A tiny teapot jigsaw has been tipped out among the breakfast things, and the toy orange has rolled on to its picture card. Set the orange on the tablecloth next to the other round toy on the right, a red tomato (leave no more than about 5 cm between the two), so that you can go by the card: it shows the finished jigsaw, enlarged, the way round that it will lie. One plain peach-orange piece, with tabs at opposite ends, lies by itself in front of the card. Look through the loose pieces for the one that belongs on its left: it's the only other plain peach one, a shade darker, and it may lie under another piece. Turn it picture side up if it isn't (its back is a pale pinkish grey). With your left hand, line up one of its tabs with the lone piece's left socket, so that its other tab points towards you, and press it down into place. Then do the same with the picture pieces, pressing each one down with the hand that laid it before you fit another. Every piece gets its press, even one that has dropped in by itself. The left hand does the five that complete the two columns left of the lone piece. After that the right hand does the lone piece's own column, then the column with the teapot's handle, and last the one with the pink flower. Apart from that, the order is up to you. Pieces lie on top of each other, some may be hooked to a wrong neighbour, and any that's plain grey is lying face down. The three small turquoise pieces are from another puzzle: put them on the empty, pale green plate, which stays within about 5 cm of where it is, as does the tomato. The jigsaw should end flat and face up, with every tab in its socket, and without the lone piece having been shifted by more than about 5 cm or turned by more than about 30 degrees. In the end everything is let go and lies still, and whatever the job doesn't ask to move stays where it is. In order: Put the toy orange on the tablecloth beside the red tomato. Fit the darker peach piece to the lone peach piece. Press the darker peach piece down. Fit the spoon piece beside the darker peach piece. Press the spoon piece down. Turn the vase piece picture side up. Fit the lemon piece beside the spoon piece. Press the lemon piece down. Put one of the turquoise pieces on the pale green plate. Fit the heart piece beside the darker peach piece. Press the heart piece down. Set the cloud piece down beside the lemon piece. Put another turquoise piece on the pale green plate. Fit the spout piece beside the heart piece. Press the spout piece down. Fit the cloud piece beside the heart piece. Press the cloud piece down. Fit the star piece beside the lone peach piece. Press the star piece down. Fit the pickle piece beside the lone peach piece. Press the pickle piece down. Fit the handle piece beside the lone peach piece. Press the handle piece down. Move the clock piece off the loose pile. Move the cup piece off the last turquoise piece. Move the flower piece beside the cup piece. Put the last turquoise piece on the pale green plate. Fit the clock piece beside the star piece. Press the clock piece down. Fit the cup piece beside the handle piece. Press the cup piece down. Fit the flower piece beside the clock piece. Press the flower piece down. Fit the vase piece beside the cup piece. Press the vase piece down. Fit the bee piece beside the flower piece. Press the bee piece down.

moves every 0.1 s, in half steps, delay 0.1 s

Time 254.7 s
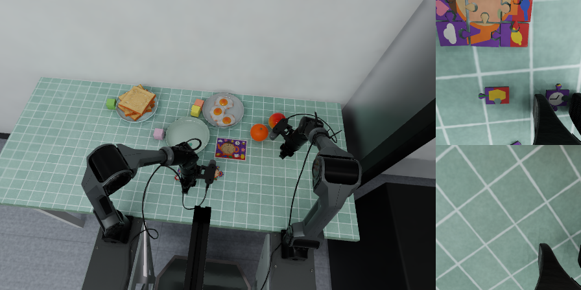C563 R572742369491599511566498575029 L480749339500600499482499402024

hold
L500496500
L500492500
L500484500
L500474500
L502464502
L502456502
L504462502
L502474502
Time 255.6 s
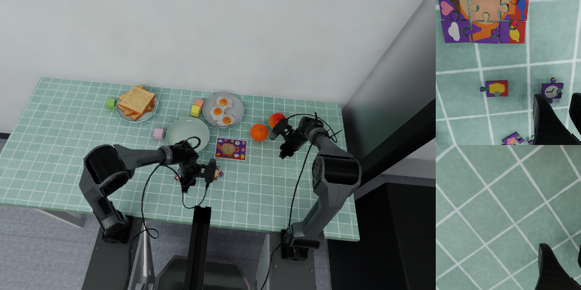C563 R572742369491599511566498575029 L480746339499600499482499402024

L502482502
L502486502
L502486502
L502486502
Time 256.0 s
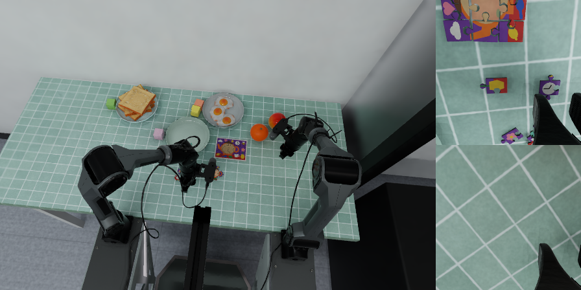C563 R572742369491599511566498575029 L479745339499600499482499402024

L502488502
L502492502
L502496500
hold
